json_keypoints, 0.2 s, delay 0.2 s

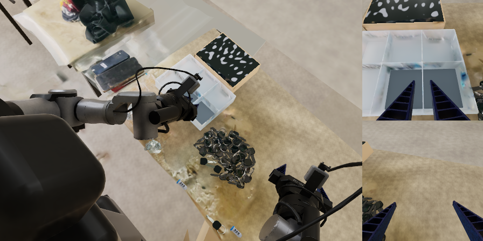R 530 -326 112, 76 21 -61, 27 -96 0, 103. L 486 75 38, 71 0 -70, 0 -100 1, 29. Camera 173 -202 958, 24 26 -94, 74 -67 0
{"right": {"points": [438.7, -351.2, 185.3, 513.9, -266.6, 111.9, 547.0, -385.5, 112.5]}, "left": {"points": [400.4, 75.4, 122.5, 485.9, 50.7, 38.4, 485.7, 99.6, 38.0]}}

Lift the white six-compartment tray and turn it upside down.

{"left": {"points": [411.9, 75.6, 111.6, 497.3, 50.0, 27.4, 497.1, 100.3, 26.9]}}
